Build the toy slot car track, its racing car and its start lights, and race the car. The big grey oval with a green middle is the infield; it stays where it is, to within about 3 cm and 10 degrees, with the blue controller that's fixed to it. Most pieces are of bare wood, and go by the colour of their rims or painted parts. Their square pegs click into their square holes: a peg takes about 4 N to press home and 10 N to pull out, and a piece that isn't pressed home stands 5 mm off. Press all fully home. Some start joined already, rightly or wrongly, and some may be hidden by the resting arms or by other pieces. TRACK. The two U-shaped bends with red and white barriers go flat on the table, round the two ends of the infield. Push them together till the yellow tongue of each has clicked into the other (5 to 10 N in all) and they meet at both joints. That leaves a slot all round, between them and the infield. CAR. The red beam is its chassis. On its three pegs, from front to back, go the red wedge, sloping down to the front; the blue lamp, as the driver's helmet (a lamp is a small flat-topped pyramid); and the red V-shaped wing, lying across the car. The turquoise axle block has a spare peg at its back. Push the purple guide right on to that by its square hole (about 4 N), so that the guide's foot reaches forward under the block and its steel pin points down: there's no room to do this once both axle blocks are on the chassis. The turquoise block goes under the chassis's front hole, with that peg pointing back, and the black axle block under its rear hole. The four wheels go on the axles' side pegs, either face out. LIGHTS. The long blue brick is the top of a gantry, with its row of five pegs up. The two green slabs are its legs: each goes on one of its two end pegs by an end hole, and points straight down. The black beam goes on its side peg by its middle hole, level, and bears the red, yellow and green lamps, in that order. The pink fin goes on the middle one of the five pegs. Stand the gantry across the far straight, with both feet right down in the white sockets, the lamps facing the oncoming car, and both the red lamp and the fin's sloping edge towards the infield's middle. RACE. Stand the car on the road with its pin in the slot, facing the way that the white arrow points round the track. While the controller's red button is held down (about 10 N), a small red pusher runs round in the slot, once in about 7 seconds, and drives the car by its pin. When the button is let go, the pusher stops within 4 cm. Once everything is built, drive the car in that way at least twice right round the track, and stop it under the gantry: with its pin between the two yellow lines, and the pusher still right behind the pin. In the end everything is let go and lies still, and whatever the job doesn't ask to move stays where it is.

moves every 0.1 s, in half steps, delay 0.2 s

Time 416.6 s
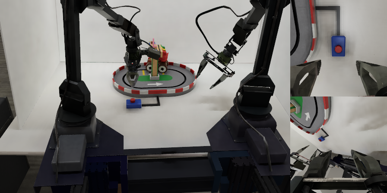C533 R561642502443579478576540449066 L484646504502600501492500600067

hold
hold
hold
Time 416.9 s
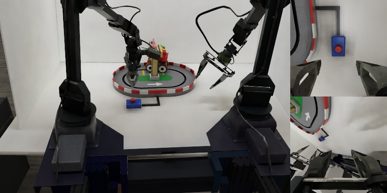C533 R561642502443579478576540449066 L484647504502600501492500600067

done
